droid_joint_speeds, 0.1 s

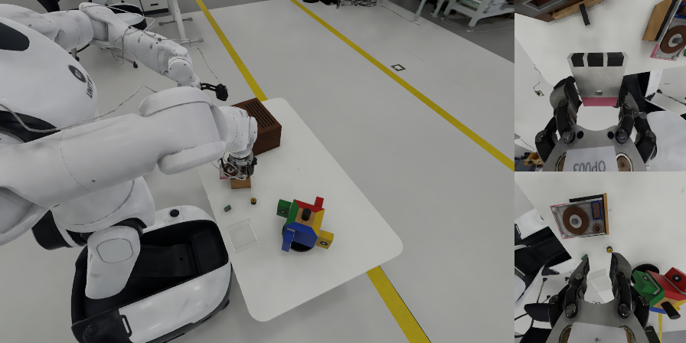R joints 8 -85 -49 -76 19 -6 35, 453 -18 164, 10 22 -97, 92 -40 1, 38. L joints 30 -30 -9 -108 9 37 -63, 395 258 197, 19 -3 -98, -16 -99 0, 73. Camera 281 -559 865, 24 57 -78, 92 -39 0

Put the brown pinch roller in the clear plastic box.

[-0.19, -0.28, 0.03, 0.44, 0.01, -0.17, 0.10, 0.68, 0.01, 0.13, -0.02, -0.05, -0.03, -0.07, 0.01, 0.45]
